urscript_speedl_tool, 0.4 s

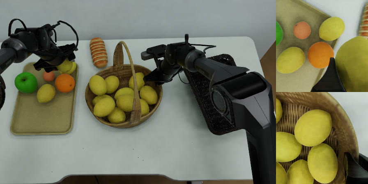R 95 781 457, -14 99 10, 92 9 39, 8. L -239 703 486, 9 93 35, 88 -24 42, 56. Camera 849, 2 88 47, 100 -2 0

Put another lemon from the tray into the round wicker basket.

speedl(in_tool([0.000, 0.000, 0.000, 0.00, 0.00, 0.00]), a=5) # right
rq_move(253) # right
speedl(in_tool([-0.227, 0.131, -0.043, 0.00, -0.09, -0.52]), a=5) # left
rq_move(153) # left
